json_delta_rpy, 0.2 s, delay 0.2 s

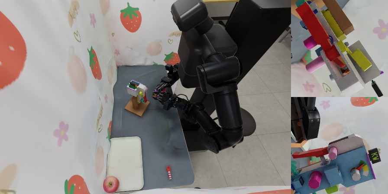R 164 -35 145, 76 64 1, 61 -72 -34, 16. L 206 24 164, 79 -58 -21, -19 -54 82, 16. Camera 323 575 956, -5 -56 -83, -100 10 0

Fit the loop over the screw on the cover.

{"right": {"position": {"x": -6.3, "y": -5.2, "z": 0.2}}, "left": {"grip": 0.00}}
